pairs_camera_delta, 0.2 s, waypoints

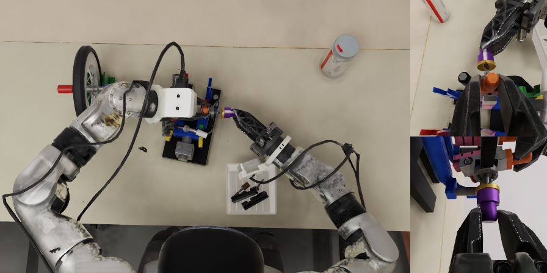R 65 -43 882, -74 -65 15, 1 -24 -97, 15. L -2 -48 844, 82 5 57, -6 100 -1, 12. Camera 938, 0 -25 -97

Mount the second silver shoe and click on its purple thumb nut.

R: position x=+0 y=+0 z=-1 rotation rx=+0.1 ry=-0.1 rz=-0.1 grip=-15 | L: position x=+0 y=-6 z=+1 rotation rx=-8.7 ry=+0.0 rz=-0.5 grip=-12
